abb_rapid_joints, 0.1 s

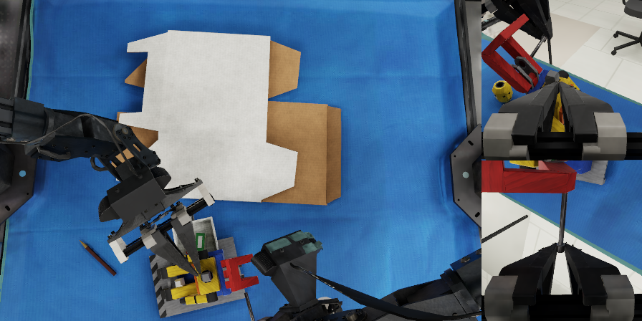R joints 31 15 4 -7 45 105, -248 -19 164, -16 43 -89, 31 -83 -46, 6. L joints 3 8 45 -107 62 144, -153 76 172, -81 -54 -22, -55 84 -1, 0. Camera -129 24 789, 20 -2 -98, 1 -100 2
T_ROB_R: MoveAbsJ [31.4,14.9,3.6,-7.2,44.9,104.6], vmax, fine, tool0;
T_ROB_R: g_MoveTo 6.5;
T_ROB_L: MoveAbsJ [3.3,7.5,45.2,-107.5,61.6,143.8], vmax, fine, tool0;
T_ROB_L: g_MoveTo 0.0;

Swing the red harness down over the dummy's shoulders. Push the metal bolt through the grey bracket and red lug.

T_ROB_R: MoveAbsJ [30.9,14.4,3.0,-7.1,44.2,104.1], vmax, fine, tool0;
T_ROB_R: g_MoveTo 0.0;
